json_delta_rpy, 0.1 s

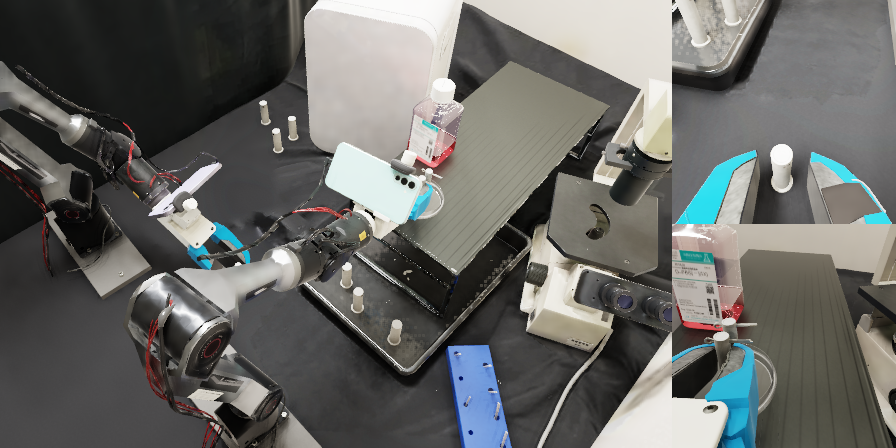R 449 -221 205, 95 5 -30, 5 -100 0, 11. L 149 -30 39, 17 -77 -61, -98 -21 0, 32. Camera -108 -562 904, 44 44 -79, 71 -71 0

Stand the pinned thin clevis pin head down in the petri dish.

{"right": {"position": {"x": 0.4, "y": -0.1, "z": -0.4}, "grip": 0.00}, "left": {"grip": 0.24}}
